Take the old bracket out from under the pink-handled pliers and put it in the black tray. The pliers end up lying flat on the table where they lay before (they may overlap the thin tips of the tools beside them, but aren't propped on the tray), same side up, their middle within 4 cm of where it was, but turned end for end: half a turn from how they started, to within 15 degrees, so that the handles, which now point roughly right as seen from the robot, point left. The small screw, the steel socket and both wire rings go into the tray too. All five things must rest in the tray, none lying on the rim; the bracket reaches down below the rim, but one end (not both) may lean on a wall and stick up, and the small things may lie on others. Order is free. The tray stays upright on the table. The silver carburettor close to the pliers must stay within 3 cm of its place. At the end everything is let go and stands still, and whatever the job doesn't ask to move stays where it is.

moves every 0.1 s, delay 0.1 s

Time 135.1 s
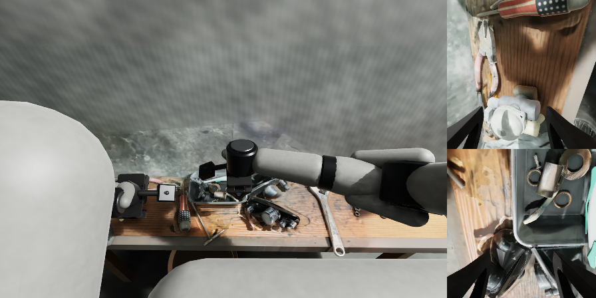C545 R515641343502600501498499600059e578568295 L446633330499591542503542409059e414530256

R533491483
R531491482
R529491483
R520495490
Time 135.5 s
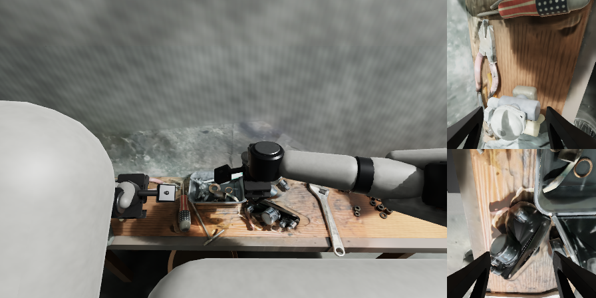C545 R526637336503600500498500600059e589565292 L446633330499591542503542409059e414530256

R516496492
R514495491
R514495490
R513496492
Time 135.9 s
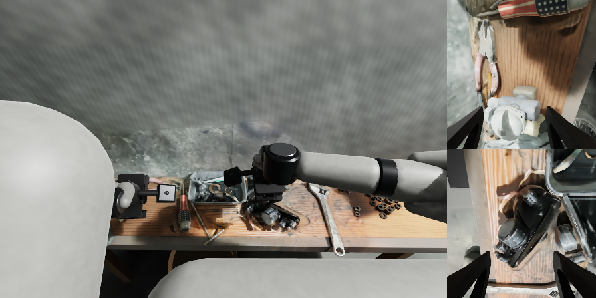C545 R532636333503600500498500600059e595562289 L446633330499591542503542409059e414530256

R510496493
R508497494
R508497495
R508497494
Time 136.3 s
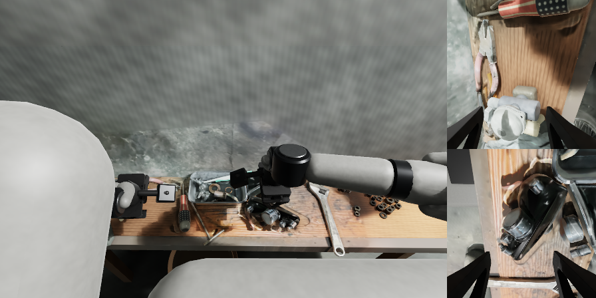C545 R535634331503600500498500600059e598561287 L446633330499591542503542409059e414530256

R507497494
R506498495
R503499497
R501499497
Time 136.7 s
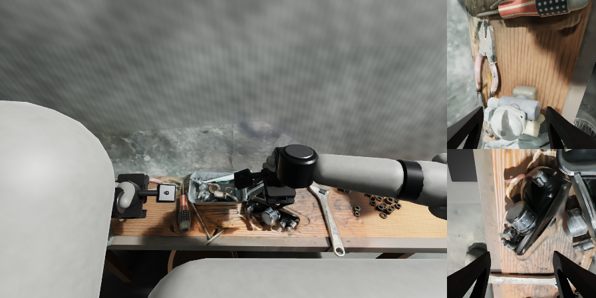C545 R537634330503600500498500600059e600559286 L446633330499591542503542409059e414530256

R500499498
R500499498
R500499498
R500499498
hold
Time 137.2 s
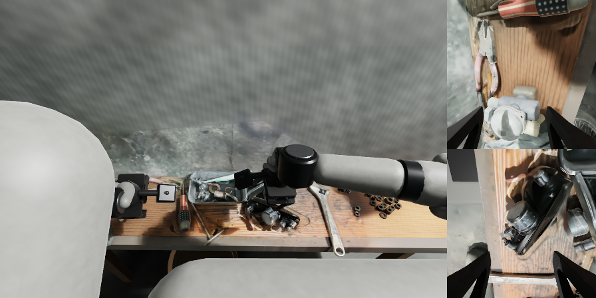C545 R537634329503600500498501600059e601559286 L446633330499591542503542409059e414530256

hold
hold
hold
hold
